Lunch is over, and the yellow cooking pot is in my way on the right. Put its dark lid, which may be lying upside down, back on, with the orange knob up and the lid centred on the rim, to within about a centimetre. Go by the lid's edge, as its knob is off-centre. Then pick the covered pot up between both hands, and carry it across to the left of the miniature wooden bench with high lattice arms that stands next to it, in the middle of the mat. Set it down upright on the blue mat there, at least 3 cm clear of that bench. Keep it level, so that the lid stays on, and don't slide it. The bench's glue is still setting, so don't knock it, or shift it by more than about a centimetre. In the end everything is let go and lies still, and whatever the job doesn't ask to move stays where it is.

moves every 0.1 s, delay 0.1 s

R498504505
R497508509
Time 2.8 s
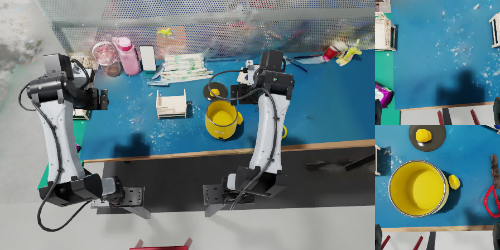C562 R555663367495587548600504505098 L424661360502588547600498499098

R494517519499501500500
R490525528497501500500
R490525529
R491526532498502499494
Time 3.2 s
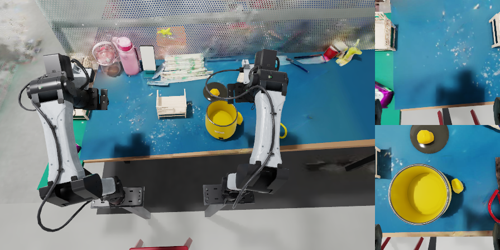C562 R553668372494588547600504505098 L424661360502588547600498499098

R492525532500503499494
R490526535
R493520527
R493520528500503499500
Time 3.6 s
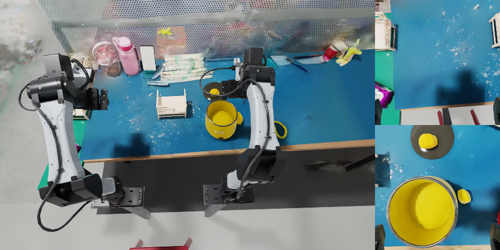C562 R549677381494589544600504505093 L424661360502588547600498499098

R493521530
R490526534499502499500
R492520526
R493521526499502499495
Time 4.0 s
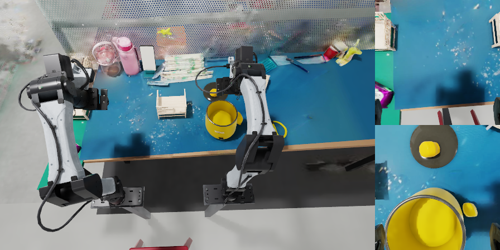C562 R547684390495590543600504504093 L424661360502588547600498499098

R493520527500502499495
R491525532
R490529535
R491529535501502499500
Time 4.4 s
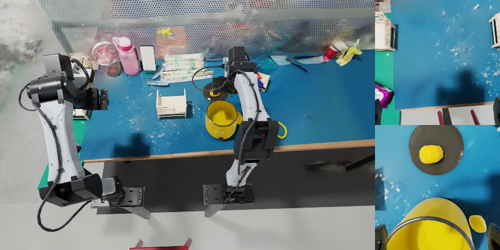C562 R544693397495592540600504503089 L424661360502588547600498499098

R492526533502502499500
R493527532502502499500
R494527531503502500500
R495526529503501500500
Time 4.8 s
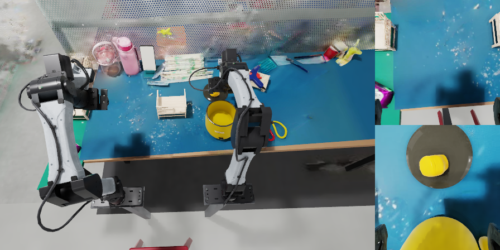C562 R542704405496592538600503502089 L424661360502588547600498499098

R497516522503501499500
R497515518
R497513515
R497514514
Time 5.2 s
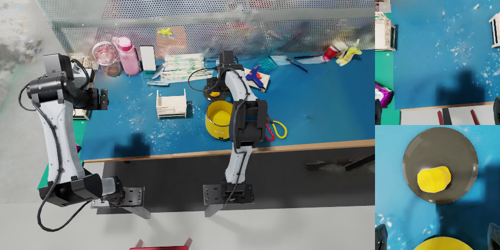C562 R542711411496592540600503501089 L424661360502588547600498499098

R497516512
R498515509
R498513507
R498510505
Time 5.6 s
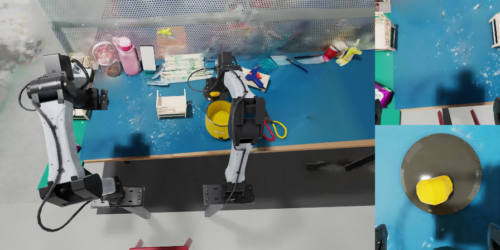C562 R541715414496591541600503501089 L424661360502588547600498499098

R498511504
R498512504
R498515503
R498514503
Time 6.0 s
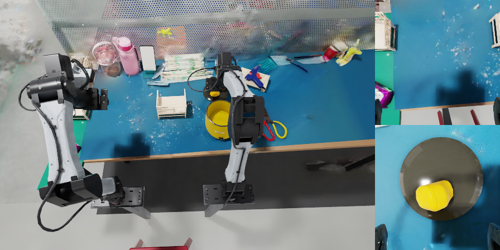C562 R541716416496591542600503501089 L424661360502588547600498499098

R499511501
R499509500
R499508499
R499508498
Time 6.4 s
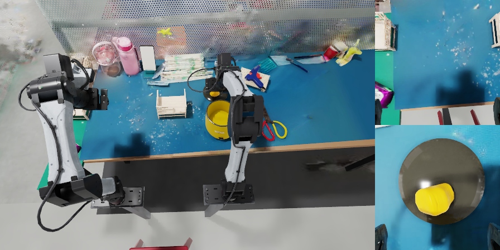C562 R541717417496591542600503501089 L424661360502588547600498499098

R499508498
R499507498
R499506498
R500503498
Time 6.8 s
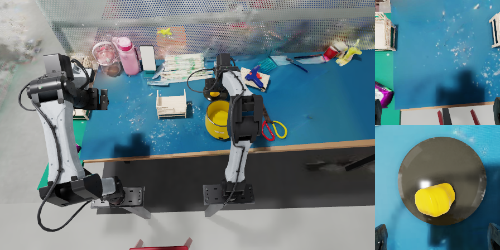C562 R541719417497591542600503501089 L424661360502588547600498499098

R500501499
hold
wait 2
R499503501500500498495
R498505502500500496495
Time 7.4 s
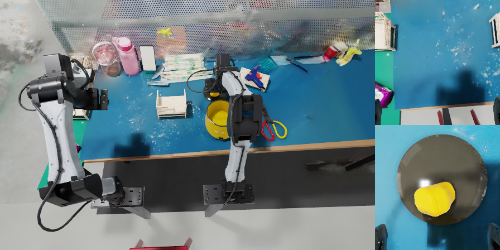C562 R541719416498591541600502501088 L424661360502588547600498499098

R496512506500500490494
R495518510501500485500
R498521514501500484500
R501519517503501485500
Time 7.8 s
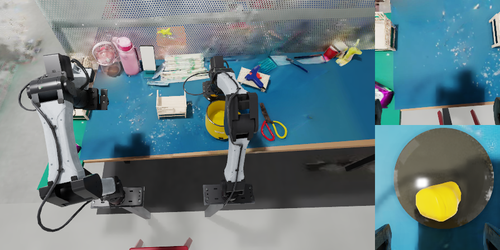C562 R538725417505592539600493503082 L424661360502588547600498499098

R507512519504502490500
R509506520506502494500
R507499519506501497500
R506497517506501498500
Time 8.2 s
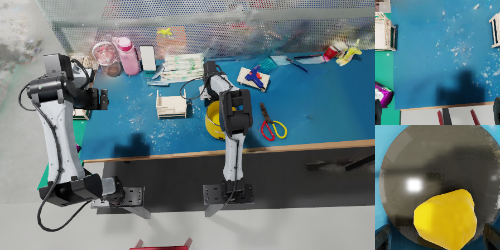C562 R539733419514592537599483503082 L424661360502588547600498499098

R505495513504500499460
R504493511504500499460
R504492510503500499460
R504491507502500500460
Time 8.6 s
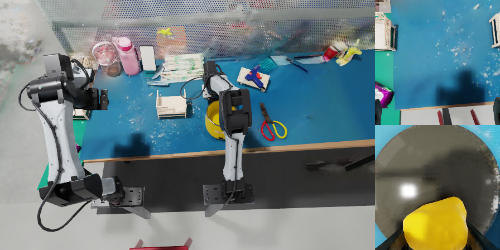C562 R539734420516591539598482501049 L424661360502588547600498499098

R503491507502500500460
R503491507502500500460
R502487507
R503483507
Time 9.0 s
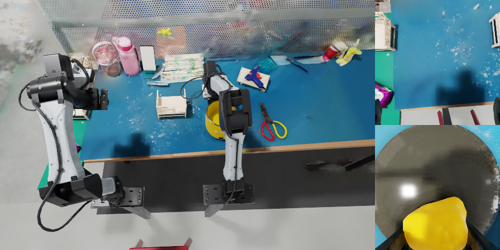C562 R539734420516591539598482502049 L424661360502588547600498499098

R503469507
R503456507503500500490
R504439505504499500490
R505425501504499500490
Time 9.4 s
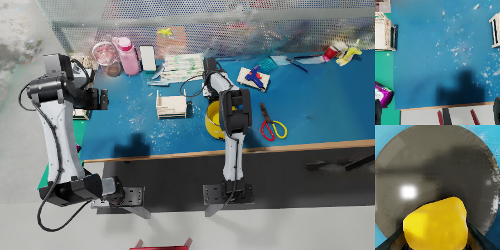C562 R539730421516591537598482502049 L424661360502588547600498499098

R507412493504499500490
R506423494506499501490
R507418489506500501490
R512425473504500501490
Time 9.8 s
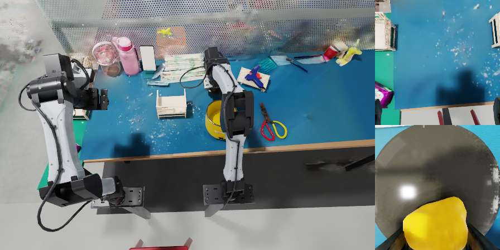C562 R539714420516591538598482502049 L424661360502588547600498499098

R516426460503500500490
R514440465504500500490
R514455462504499500490
R514473461503499500490
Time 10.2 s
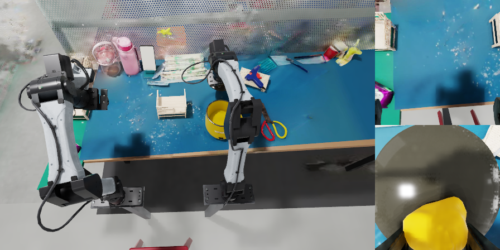C562 R542698412516590539598482501049 L424661360502588547600498499098

R516485454
R513482469504499501490
R511476473507499501490
R510476473509499502490
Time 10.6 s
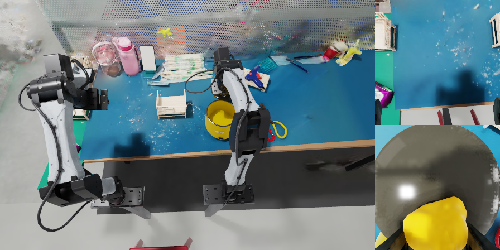C562 R546698398517592535598481502049 L424661360502588547600498499098

R512481465508499502490
R510481473508499502490
R509480479508499501490
R507481484508499501490
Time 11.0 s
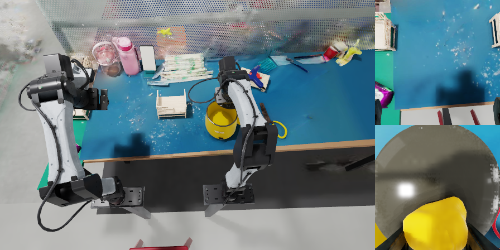C562 R549697386517592535598481502049 L424661360502588547600498499098

R507485483507499501490
R507484484507499501490
R506483488507499501490
R504484491507499501490
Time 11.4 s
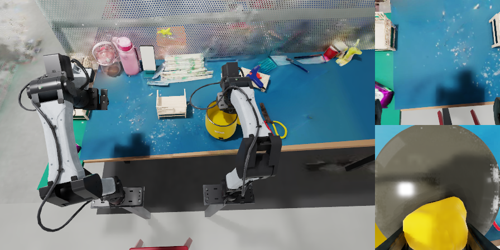C562 R550696380517592536598481502049 L424661360502588547600498499098

R503485495507499501490
R503486496506499501490
R504486496506499501490
R504486494506499501490
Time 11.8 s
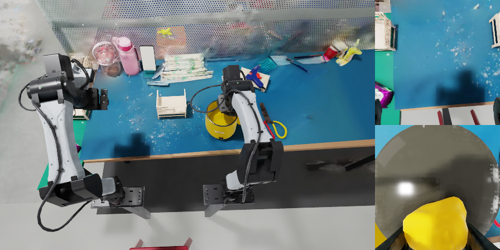C562 R551696377517592536598481502049 L424661360502588547600498499098

R504486493506499501490
R503485495507499501490
R503485498506499501490
R502486500506499501490
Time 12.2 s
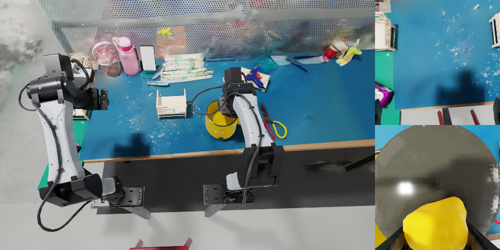C562 R552696375517592537598481502049 L424661360502588547600498499098

R502486501506499501490
R502486501506499501490
R502486501506499501490
R501488501505499501490
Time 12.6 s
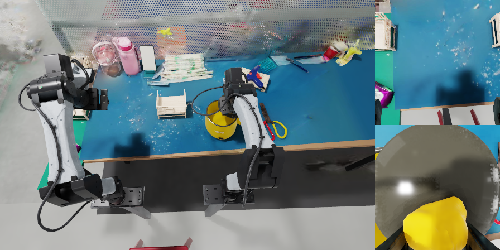C562 R552695375516591538598482502049 L424661360502588547600498499098

R500492502504499501490
R500497503
R500499503
hold
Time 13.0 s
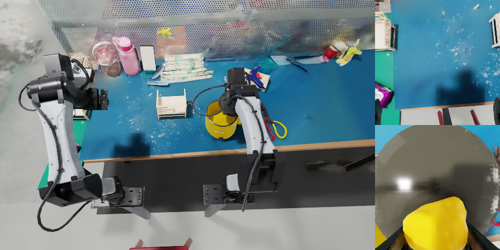C562 R552693375515590541598482502049 L424661360502588547600498499098

hold
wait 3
R496502498
R492503496499500500490
R481507490498501500490
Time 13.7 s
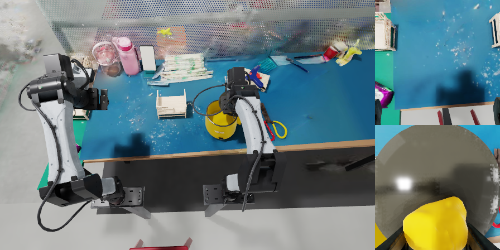C562 R552693375515590542598483502049 L424661360502588547600498499098

R472510486497501501490
R471516483497502500490
R477520483497503500490
R489521487497505499490
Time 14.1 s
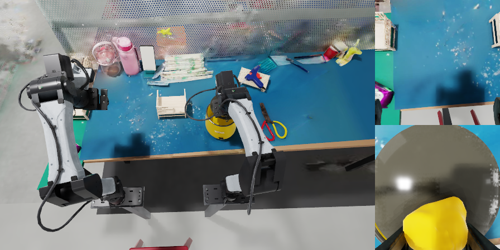C562 R543697372512591540599485506049 L424661360502588547600498499098

R496518493499505499490
R501511499501504498490
R502507501502503498490
R502503501502502498490 L505502500501502500500
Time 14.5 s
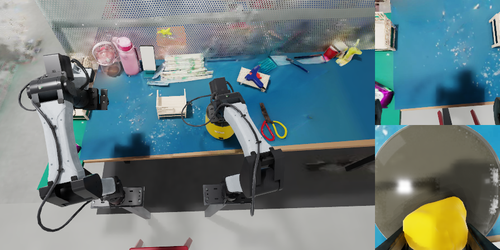C562 R540702369512592538599485505049 L424661360502588547600498499098

R502503499 L509504501501503499500
R501502498500502498519 L522509502503508498500
R501502497499502498519 L534510503506512497500
R501502497499502498517 L529505502507510497500
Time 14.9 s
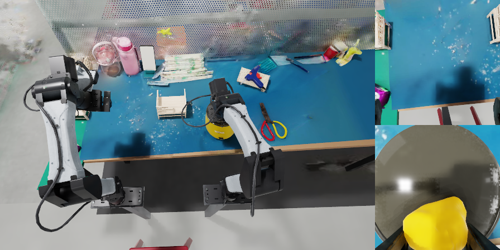C562 R540702370513591539599485504058 L428665360505590544600498494098

R501499494 L531502504509510496500
R501495493 L533503507510511495500
R501493491 L538508507510513495500
R500483488 L543509508510515494500
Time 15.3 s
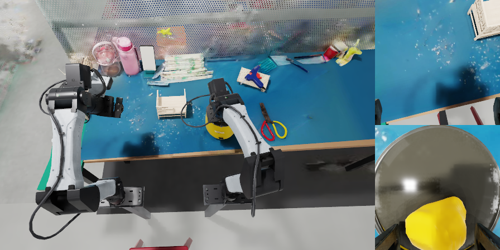C562 R540702370514591540599484503066 L438670359512588546598496481098

R499473486 L543507509511514493500
R498468485 L542505510511514493500
R507472485499497501500 L543505510511514493500
R516478485498493502500 L544505510512514493500
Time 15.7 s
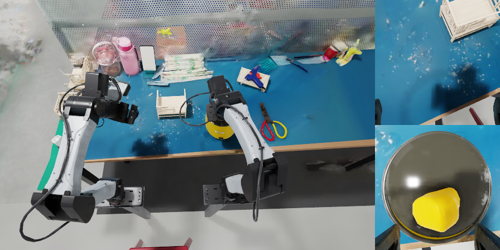C562 R539694368513590542599484503066 L451676359524585547594493465098

R519484487498489502500 L543505509511514493500
R522490493499485504500 L544505509511514492500
R520496498500481505500 L544504510512515492500
R520501501500479506500 L544503510511515491500
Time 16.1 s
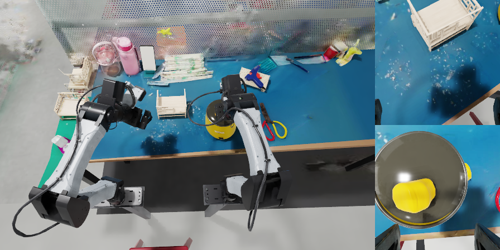C562 R547689366509589544599487507066 L463682359534581547587492451098

R518505503501477506500 L545502509512515491500
R516507505501475507500 L546502510512515491500
R514506506502475508500 L546504510511516492500
R513507508503474508500 L547506510510516492500
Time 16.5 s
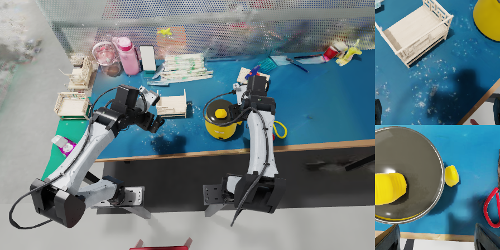C562 R558689366500589546598490519066 L476686359546576546578491438098

R512508509503473509500 L547507511510516492500
R512507510504474509500 L547507509510517492500
R511506511506474509500 L547506509511517492500
R509505512507474509500 L548505509511518492500
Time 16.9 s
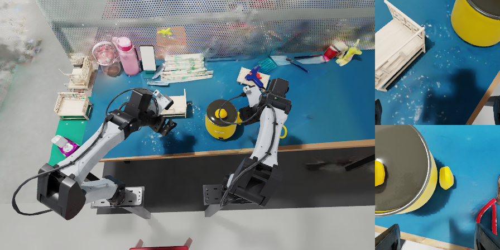C562 R566692367486588546593496535066 L488692360556572542567491427098

R508506511507475510500 L548505507511518492500
R507509512506476510500 L548506508511517492500
R505512511506476511500 L547508508511516492500
R503513510505477511500 L545508508510515492500
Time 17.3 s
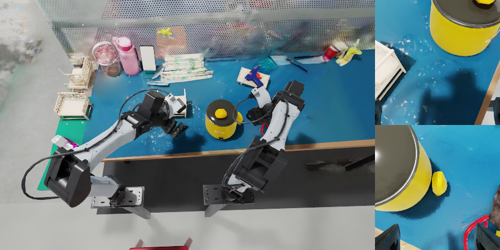C562 R573696370473584546585498552066 L501698361564567536555492417098

R502518511506477512506 L544510509509514492500
R501522512506477512506 L543512509509513493500
R498520510505480512500 L537509508508510493500
R497524511506479513500 L536510509508509494500
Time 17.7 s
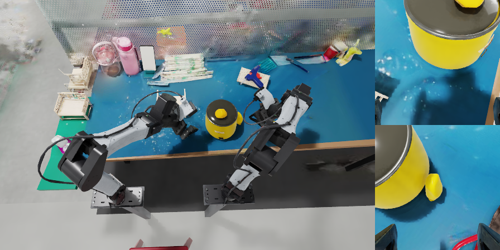C562 R578703375460581543574501568072 L512706363570564531545494411098

R497524511506480513500 L534508511507507493500
R496522510505482513500 L531507511507506494500
R495521507504484513505 L527502511506505494500
R494515505504487512505 L524494511507504494500
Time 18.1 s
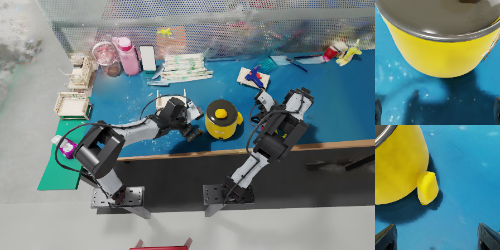C562 R580712379448577538560501580073 L519715364572564528540494409098

R494512504503489512500 L521490511507503494500
R493510501502491512500 L518492509506503495500
R492508500500492512500 L516494508505502496500
R491507498499494512500 L514494507504502496500
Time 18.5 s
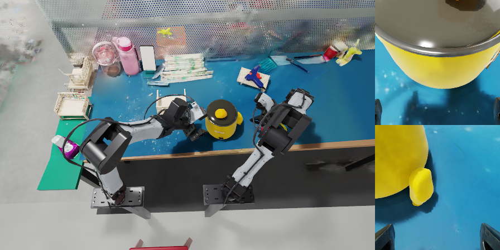C562 R581717382442574535550499586076 L523716365574561528539496408098

R492506498499495511500 L513494507504502496500
R491506497498496512500 L512494507504501496500
R492506498498496512500 L512494508504501496500
R492506497498497512500 L512494507503501497500
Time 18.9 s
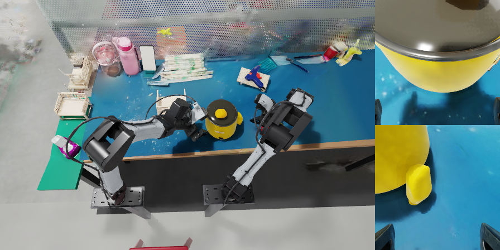C562 R582720383439573532545498589076 L524717366574561528538496408098

R491503496497498511500 L511493507503501497500
R490501494497499511500 L509491506503501497500
R490499494497500511500 L508492505503501497500
R490499494497500511500 L507493505503501497500
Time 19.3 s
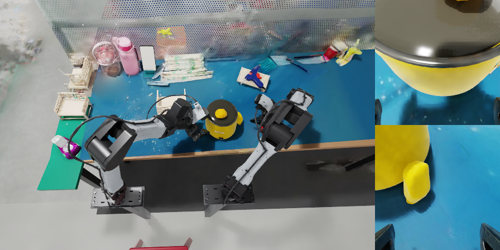C562 R582721383438572531543497590076 L525717366574561528538496407098

R490499494496501511500 L507492505503501497500
R490500494496501511500 L507493504503501497500
R491500494496501509500 L505495502
R492499495497501507500 L503497501
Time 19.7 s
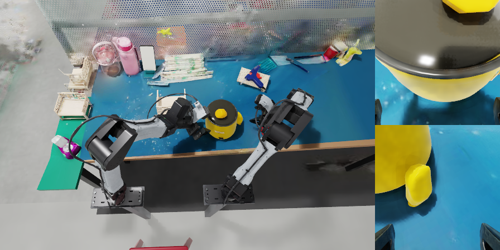C562 R581722383435569531543500590076 L527716367576559529537497407098

R495497497498500504500
R497498498
hold
hold
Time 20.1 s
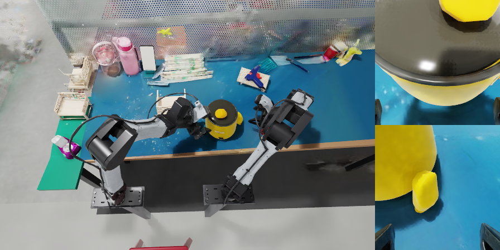C562 R580721382432567530543504590076 L527716368576558529537498407098

hold
hold
R497504500500499501495 L502501497
R493507500501498502495 L505501496
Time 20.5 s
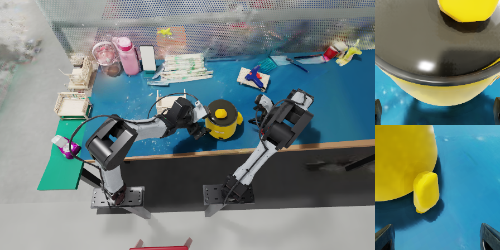C562 R579721382431566530543504590075 L527715368577558529537498407098

R485513501502495506478 L507501497
R477519501504493509481 L507500500
R473521502504493509483 L506500504
R471520503503494508492 L505499505
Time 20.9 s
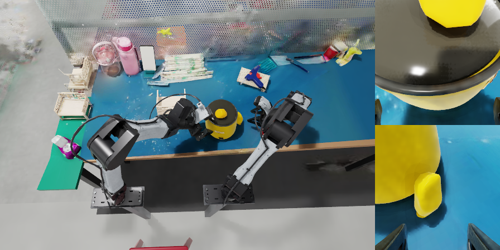C562 R577724382427562528540506592052 L530716366577557527535498406098

R476514507504496504495 L505500505
R481512508504498501500 L506501504
R484511508503499500500 L505501504499497501500
R486510507 L503501504499497501500
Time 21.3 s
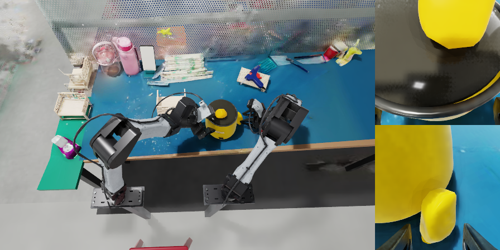C562 R569729382422557526535506593046 L532715368578557527535498406098

R490507507 L502501502
R492506505 L502500501500498501500
R493505504 L503499502501498500500
R494504503 L503499502
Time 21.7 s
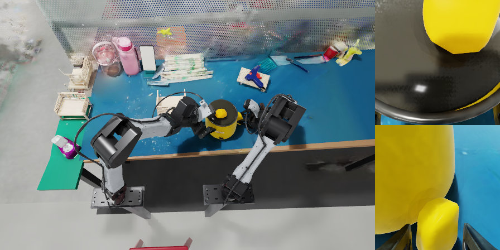C562 R567731384422557526535505594046 L532715368578557528535498406098

R495502503 L503499502
R496501502501500500460 L503499501
R496500502501500500460 L502498502
R497500502501500499465 L502499502
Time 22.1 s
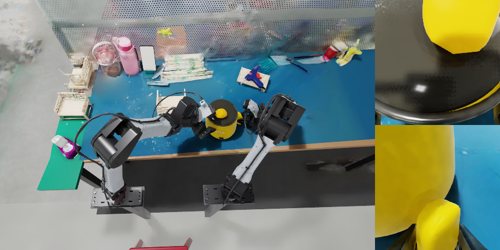C562 R566732384422557526535505594036 L532715368577557528536498407098

R497500502501500500465 L502499501
R497500501501500500465 L502498501
R495498501 L502498501
R494496501501500502490 L502498501
R493494502 L502498501
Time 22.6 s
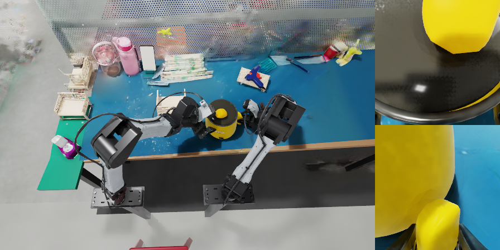C562 R566732384422557526535505593036 L533715368577557528536498407098

R491492502501500504490 L502498501
R491492502501500504490 L502498501
R491492502501500504490 L502498501
R491492502501500504490 L502498501
R491492502501500504490 L502498501
R492492502501500504490 L502498501
R492492502501500504490 L502498501
R492492502501500504490 L502498501
R492492502501500504490 L502498501
R492492501501500504490 L502498501
R492493501501500504490 L502498501
R492493502501500503490 L502498501
R492493501501500504490 L502498501
R492493501501500504490 L502498501
R486485499498501508490 L509489498502503496500
R481478496496501512490 L517481495505506493500
R477473496495502514490 L521473495507507490494
R473468496495502517490 L524465495509508488494
R473467496495503518490 L526458497510508487494
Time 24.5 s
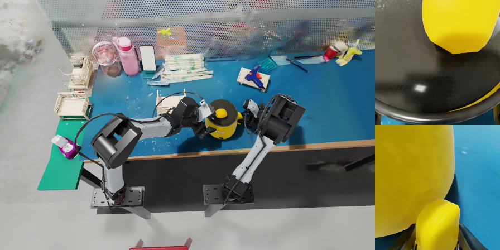C562 R566732384422557527536505593036 L533715368577557528536498407098

R473465496495503518490 L527452498512508485505
R473463496495503518490 L527448498513508484500
R473460496495503518490 L528445499513508484500
R472458496495503518490 L527443498513508484500
R472456496495503518490 L527442498513508484500
R472455496495503518490 L527440498513508484500
R472453495495503518490 L526438497513508484500
R471451495495503518490 L525437496513509484500
R470449494495503518490 L524435495513509484500
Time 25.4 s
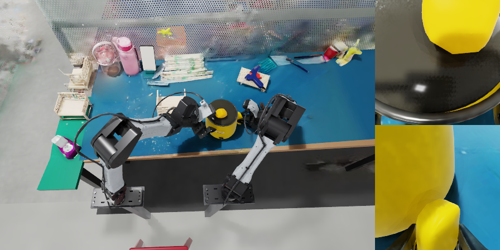C562 R566732384422557527536505593036 L533715368577557528536498407098

R468448492495504518490 L521433493513509484500
R466448489495504519490 L519433491512510484500
R462448485494504519490 L515432488512510484500
R460449483494504520490 L512433485512511484500
